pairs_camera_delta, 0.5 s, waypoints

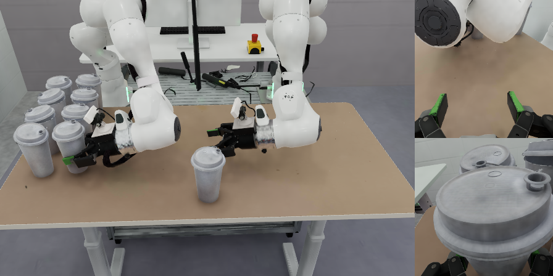R -415 45 1070, -96 22 16, 0 -58 81, 68. L -9 13 1100, -95 11 29, 17 -58 80, 81. Camera 729, 0 -81 -58

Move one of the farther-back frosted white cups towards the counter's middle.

R: position x=+62 y=-52 z=-75 rotation rx=-0.1 ry=-13.0 rz=-9.3 grip=-39 | L: position x=-1 y=+0 z=+0 rotation rx=-0.1 ry=+0.0 rz=+0.1
